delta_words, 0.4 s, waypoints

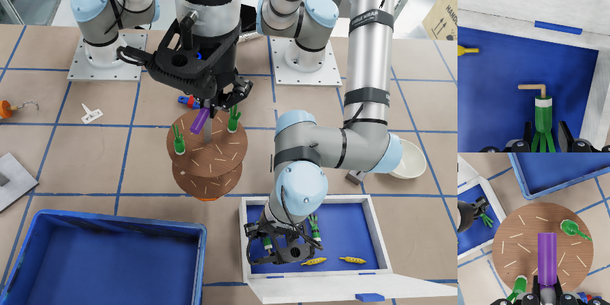R -10 404 319, 0 100 0, -92 0 39, 15. L 139 728 191, 0 100 0, -98 0 -20, 30. Camera 813, 5 86 50, 100 -6 0

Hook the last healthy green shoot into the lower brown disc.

R left 1 down 1 near 2 cw 29 close 15 L down 25 near 1 tipaway 0 open 1
